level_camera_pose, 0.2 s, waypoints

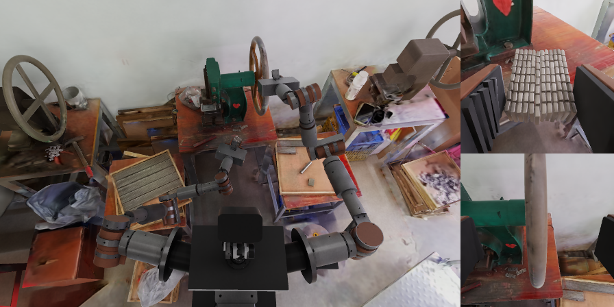R 177 788 778, -10 52 85, 99 0 12, 71. L 34 1163 685, 26 41 87, 95 5 -31, 41. Camera 1508, 0 88 47, 100 0 0
R544697445490552585599500512071 L508791421526541587595505469041

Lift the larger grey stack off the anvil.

R544698445490553584599499512072 L516788394545536582588500452000
